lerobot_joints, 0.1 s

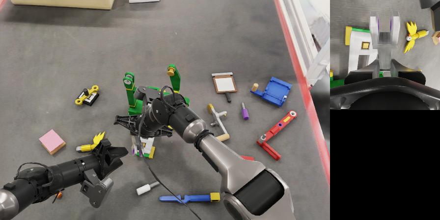R joints 36 130 -113 17 55 28, 411 63 101, 15 43 -89, -7 90 43, 18. L joints -13 89 -35 76 -36 38, 320 99 126, 51 -69 -51, 32 -39 86, 39. Camera 22 -23 795, 56 0 -83, 1 -100 0
{"right_j1.pos": 36.3, "right_j2.pos": 129.8, "right_j3.pos": -112.5, "right_j4.pos": 16.6, "right_j5.pos": 55.4, "right_j6.pos": 28.3, "right_grip.pos": 21, "left_j1.pos": -12.9, "left_j2.pos": 89.5, "left_j3.pos": -35.4, "left_j4.pos": 76.4, "left_j5.pos": -35.9, "left_j6.pos": 38.1, "left_grip.pos": 45}

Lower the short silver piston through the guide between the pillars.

{"right_j1.pos": 37.4, "right_j2.pos": 129.5, "right_j3.pos": -114.6, "right_j4.pos": 17.4, "right_j5.pos": 55.4, "right_j6.pos": 30.1, "right_grip.pos": 0, "left_j1.pos": -13.0, "left_j2.pos": 89.3, "left_j3.pos": -35.5, "left_j4.pos": 76.8, "left_j5.pos": -35.3, "left_j6.pos": 37.5, "left_grip.pos": 44}
